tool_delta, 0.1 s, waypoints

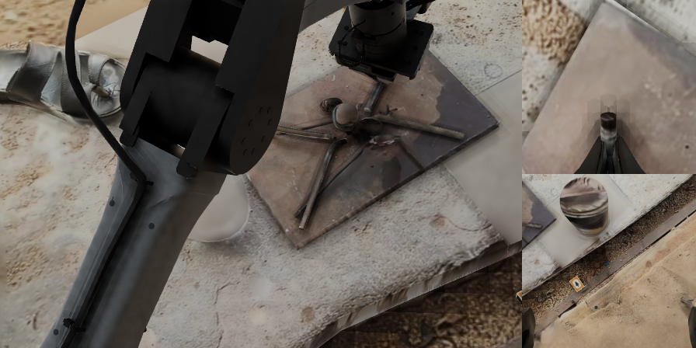R 316 306 224, 9 90 43, 98 -1 -19, 98. L 67 673 500, 9 98 17, 89 -1 -45, 8. Camera 701, -11 87 48, 99 13 0

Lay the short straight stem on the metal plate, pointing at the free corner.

R500500500500500500501 L500500500500500500492
